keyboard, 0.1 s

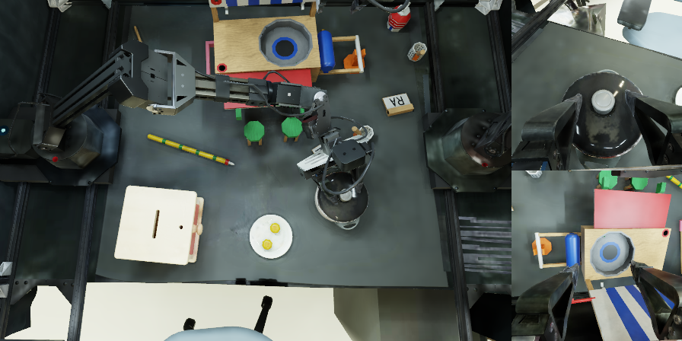R 143 535 428, -19 95 -24, -97 -23 -12, 59. L 188 730 116, 37 51 -78, -90 -1 -43, 49. Camera 818, -1 97 22, 100 1 0

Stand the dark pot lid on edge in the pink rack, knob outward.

L> x34
